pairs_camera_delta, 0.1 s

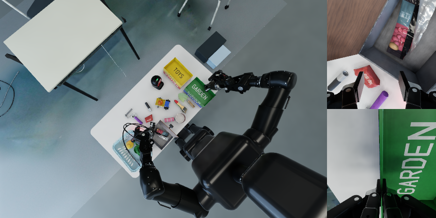R 361 -198 970, -24 -15 96, -72 69 -7, 4. L -80 158 905, 14 -7 99, -19 98 10, 56. Camera 1047, 0 -10 -100

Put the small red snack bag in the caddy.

R: rotation rx=-0.1 ry=+0.0 rz=+0.0 grip=-4 | L: position x=-18 y=-24 z=-1 rotation rx=+1.5 ry=-2.9 rz=-8.2 grip=+1
